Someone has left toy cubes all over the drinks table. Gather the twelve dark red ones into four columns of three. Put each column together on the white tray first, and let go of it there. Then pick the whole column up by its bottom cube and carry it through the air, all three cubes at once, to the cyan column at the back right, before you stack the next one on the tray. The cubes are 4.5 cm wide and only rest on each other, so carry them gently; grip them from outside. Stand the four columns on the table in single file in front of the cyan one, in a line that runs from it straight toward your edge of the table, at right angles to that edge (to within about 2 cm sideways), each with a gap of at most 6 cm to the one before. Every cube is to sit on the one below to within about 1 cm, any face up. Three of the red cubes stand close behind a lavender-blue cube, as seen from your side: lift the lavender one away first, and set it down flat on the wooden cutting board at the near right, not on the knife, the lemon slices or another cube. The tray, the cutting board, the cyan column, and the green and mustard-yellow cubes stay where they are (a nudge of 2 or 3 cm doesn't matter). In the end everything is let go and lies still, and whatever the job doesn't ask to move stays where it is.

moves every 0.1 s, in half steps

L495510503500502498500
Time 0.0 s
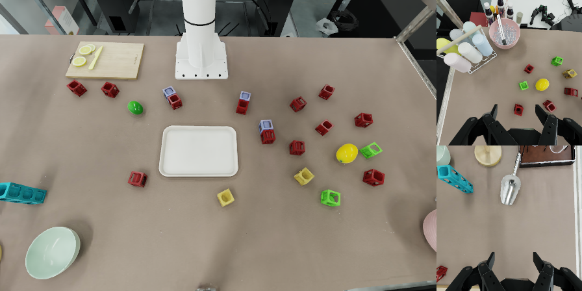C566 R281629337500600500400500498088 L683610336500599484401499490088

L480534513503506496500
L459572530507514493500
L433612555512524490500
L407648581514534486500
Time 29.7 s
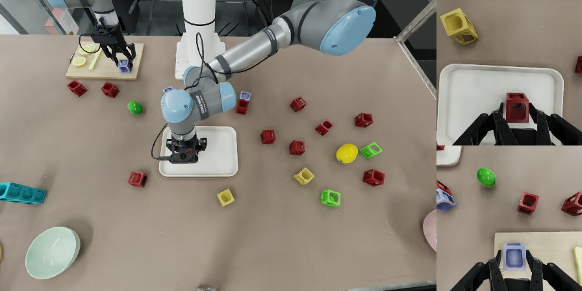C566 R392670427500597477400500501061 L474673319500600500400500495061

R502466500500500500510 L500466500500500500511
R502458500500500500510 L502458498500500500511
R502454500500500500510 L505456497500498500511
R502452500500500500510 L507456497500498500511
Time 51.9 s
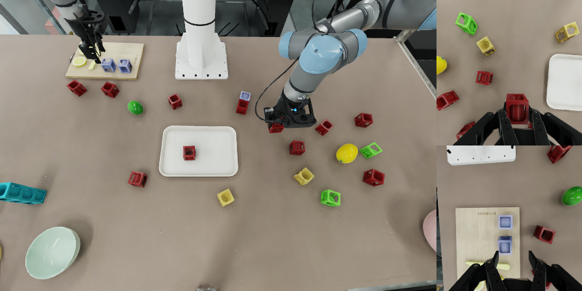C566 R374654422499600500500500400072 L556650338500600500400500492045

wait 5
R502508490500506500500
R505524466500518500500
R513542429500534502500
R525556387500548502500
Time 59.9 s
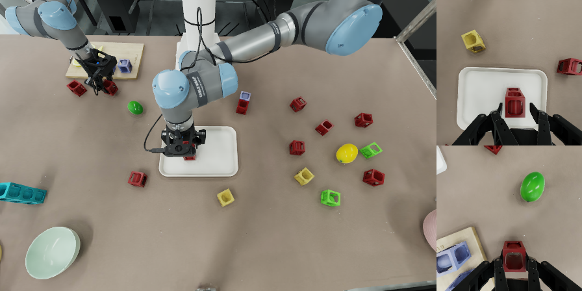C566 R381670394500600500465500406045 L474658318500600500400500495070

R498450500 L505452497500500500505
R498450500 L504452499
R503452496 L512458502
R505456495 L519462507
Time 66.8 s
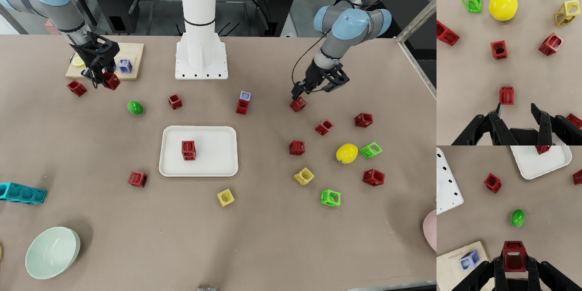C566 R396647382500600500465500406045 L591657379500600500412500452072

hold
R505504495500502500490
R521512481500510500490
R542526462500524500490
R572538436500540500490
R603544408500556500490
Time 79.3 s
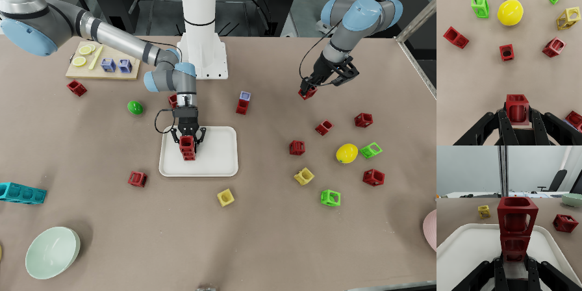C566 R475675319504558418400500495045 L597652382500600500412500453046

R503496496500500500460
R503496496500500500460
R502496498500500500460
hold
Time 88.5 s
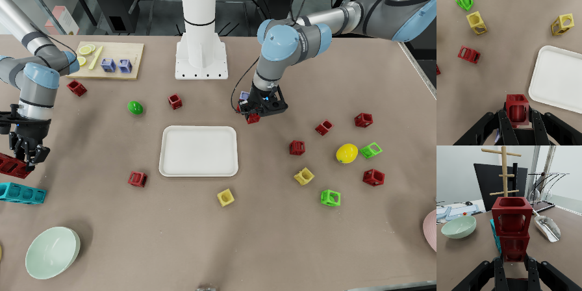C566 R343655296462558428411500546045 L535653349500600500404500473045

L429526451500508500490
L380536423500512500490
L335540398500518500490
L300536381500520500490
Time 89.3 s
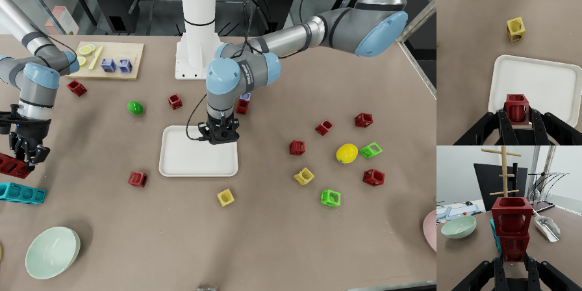C566 R343656296462558428411500546045 L499659328500600500401500486045

L316478421500520500490
L330472432500518500490
L366472449500514500490
L410480468500510500490
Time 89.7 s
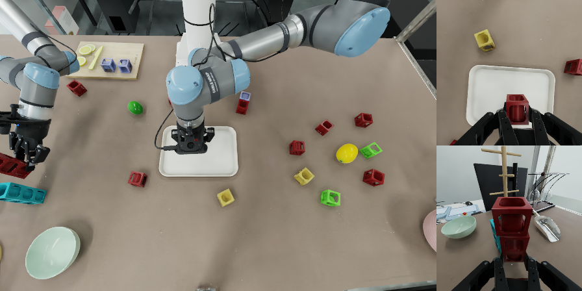C566 R343656296462558428411500546045 L480656319501600500400501493045

L446488484
L471494494
L484496498
L490498500
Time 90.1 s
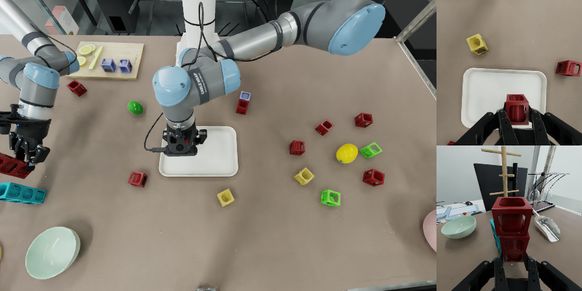C566 R343656296462558428411500546045 L475655317501600500400501495045

L494500501
hold
hold
hold
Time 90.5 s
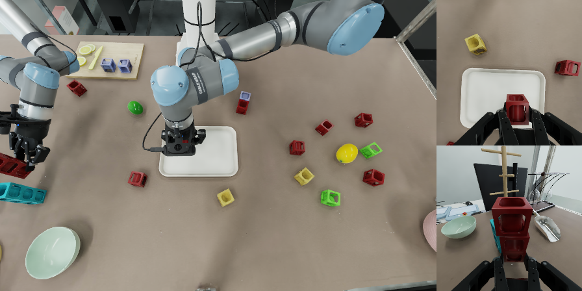C566 R343656296462558428411500546045 L474655318500600500400500496045

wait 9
R500512500 L500506500
R500524498 L500512500
R500534498 L500520500
R505542497 L500526500
R507544497 L500530502
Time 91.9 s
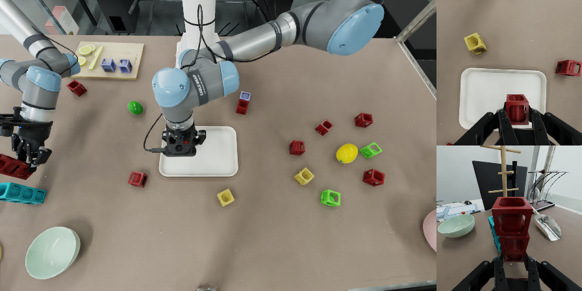C566 R342659295462558428411500547045 L474657317500600500400500496045

R507546495 L500530500
R507548495 L500530500
R507548495 L500532500
R507548495 L500530502
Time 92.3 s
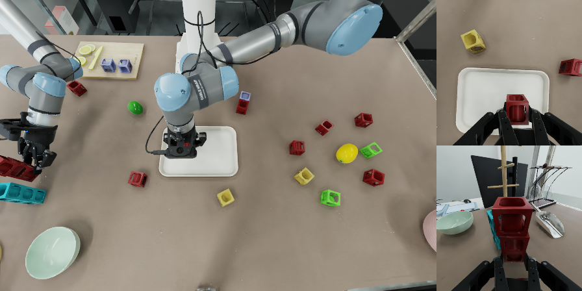C566 R342664295462558428411500547045 L475660317500600500400500495045

R507548497 L498530502
R507548497 L498530502
R507548497 L498530502
R507544497 L498530502
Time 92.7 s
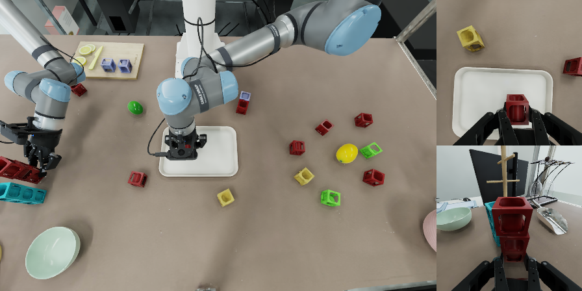C566 R342670294462558428411500547045 L475664318501600500400501495045

R509538497 L496528501
R508530499 L496528499
R506524499 L496528499
R506518501 L496528499502502502490
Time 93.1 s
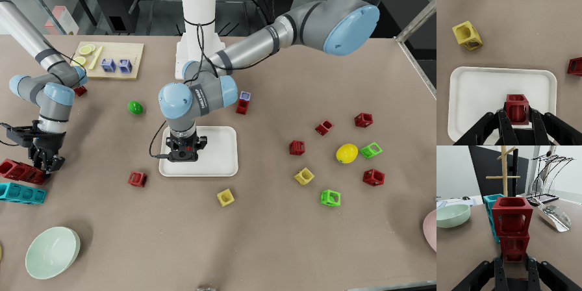C566 R342674294462558428411500547045 L475668318501600500400501495045

R506512501 L496528501
R506508501500498500517 L494520501
R506506501500498500517 L493514503
R506504499500498500517 L494506501
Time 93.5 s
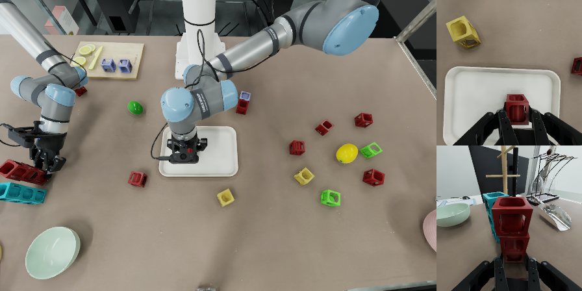C566 R342675294462558428411500546046 L475671317500600501400500496045

R506502499500500500517 L494502501
R504500499500500500515 L494500501
L494500501
L496500501
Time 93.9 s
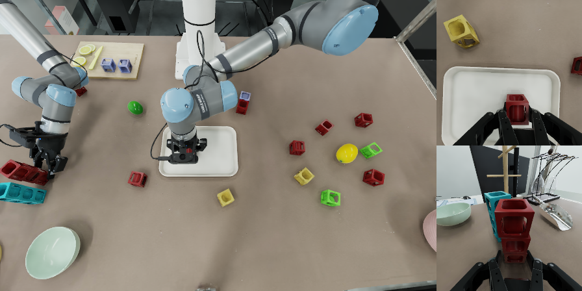C566 R343675294462558427411500546062 L475671318500600501400500496045

hold
hold
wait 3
R505494509
R507488517 L502502500
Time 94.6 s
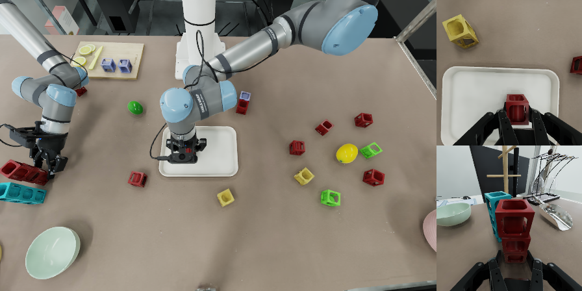C566 R343675294462558428411500546062 L474671318500600501400500496045

R511482524500500500510 L502508500
R514478530500500500510 L502514500
R515476533500500500510 L502518500
R515476535500500500510 L502520500
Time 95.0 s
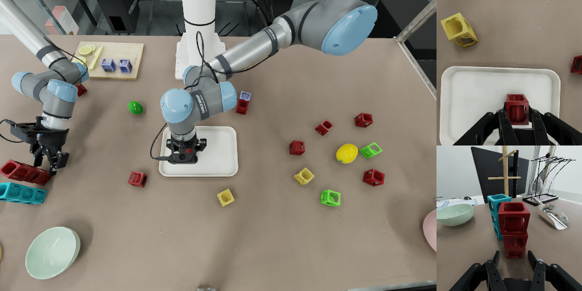C566 R345672297462558428411500546071 L474672318500600501400500496045

R515476535 L502516498
R515476535 L500512498
R510482526 L498506498500498500516
R507488519 L498504500500498500516
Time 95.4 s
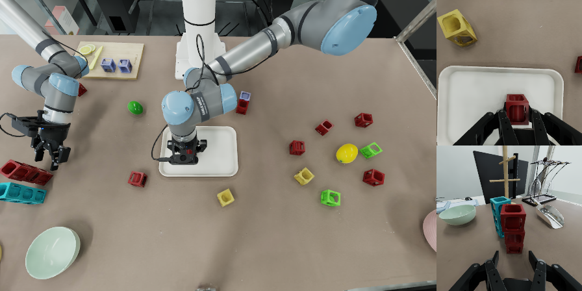C566 R347670301462558428411500546072 L475674318500600501400500496045

R502492510 L498502500500500500516
R501496506 L498502500500500500516
L500502500500500500516
hold
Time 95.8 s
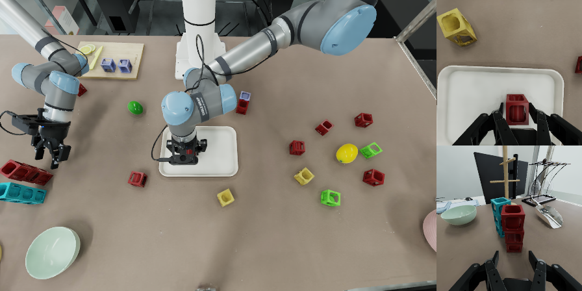C566 R347669302462558428411500546072 L474674318500600501400500496061

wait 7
R500494500 L500488500
R500486500 L500476500
R500478500 L500464500500500500511
R500472500 L502458498500500500511
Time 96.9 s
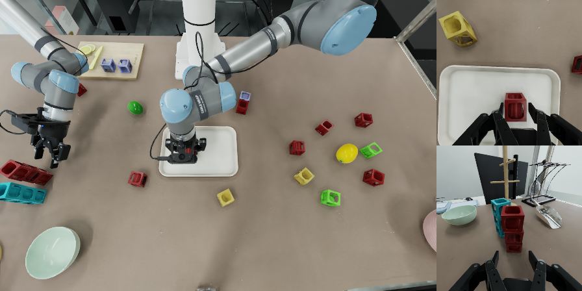C566 R347668302462558427411500546072 L474672318500600501400500496061

R498468498 L505456497500500498511
R498468498 L505454497500500498511
R498468498 L506454499500500500505
R500468500 L506454499
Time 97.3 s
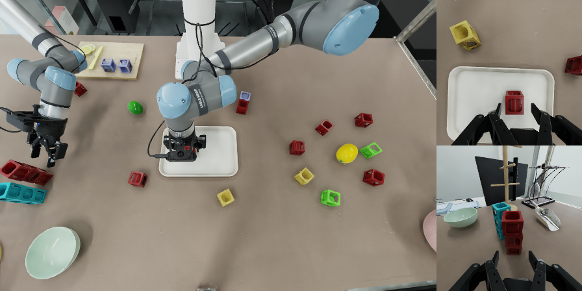C566 R347664302462558427411500546072 L474666318500600501400500496072

R506470499509500495500 L516458500
R512474498518500491500 L526464504
R518478499526500486500 L534468505
R523480497533500483500 L540472506
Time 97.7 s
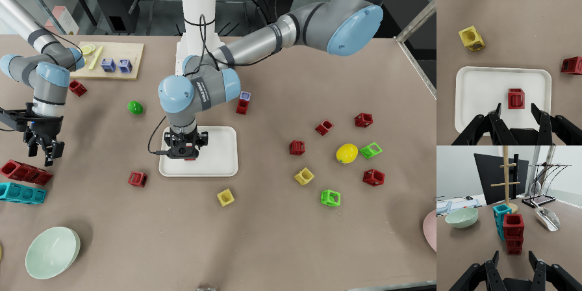C566 R348661302464563431411500546072 L476661318500600501400500496072

R527480498535500481500 L542474506
R529480496535500481500 L544476507
R529480496535500481500 L544476507
R529480496535500481500 L544476507
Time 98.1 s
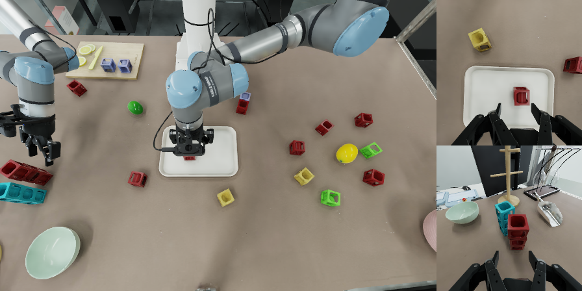C566 R351659302469575442411500546072 L480658319499600501400500496072

R523482497526500486500 L534482505
R523484497526500486500 L534482505
R521484497524500487500 L532484505
R521486497522500487500 L530484505
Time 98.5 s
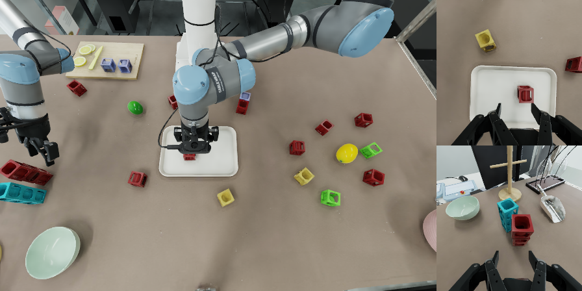C566 R353658302474583451411499546072 L484656320499600501400500496072

R521486497522500487500 L528484504
R519486497520500487500 L528486504
R517486496520500489500 L526486502
R514488498518500491500 L524488502
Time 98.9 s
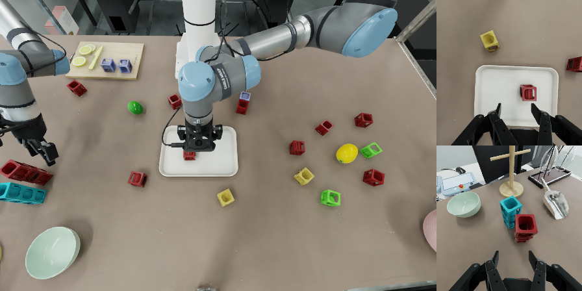C566 R356656302478588459411500546072 L487654321499600501400500496072

R512490498518500491500 L522488501
R510492498515500492500 L520490501
R510492498513500492500 L520490503
R509492497513500494500 L518492503
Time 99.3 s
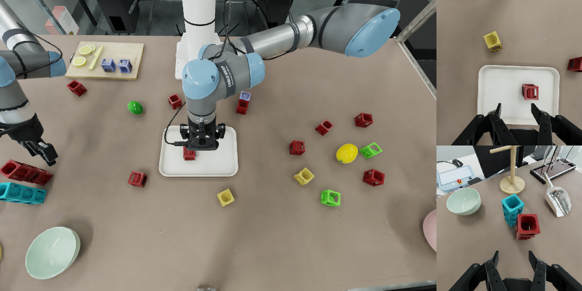C566 R357655302481592465411500546072 L489653321499600501400500496072

R509494497511500494500 L518492503
R509494497511500494500 L516492500
R507494497509500495500 L514494500
R507494497507500495500 L512494500
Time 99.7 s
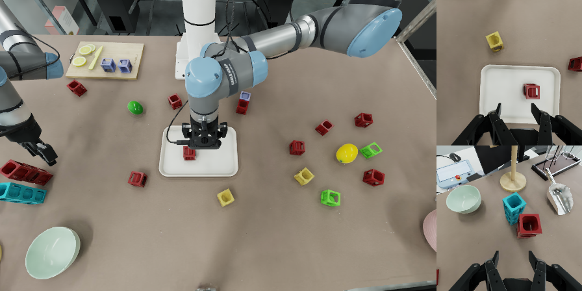C566 R358655302484594469411500546072 L491652322499600501400500496072

R505496497507500497500 L512496500
R504496499507500497500 L512496500
R504496499507500497500 L512496500
R504496499507500497500 L510496500
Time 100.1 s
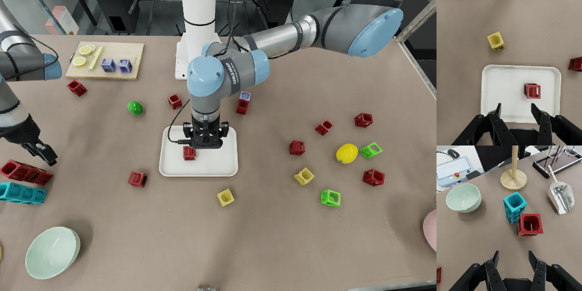C566 R359654302485595471411500546072 L491652322499600501400500496072

R505496497507500497500 L510496500
R505496497507500497500 L510496500
R505494497507500497500 L510496500
R505494497507500497500 L512494500
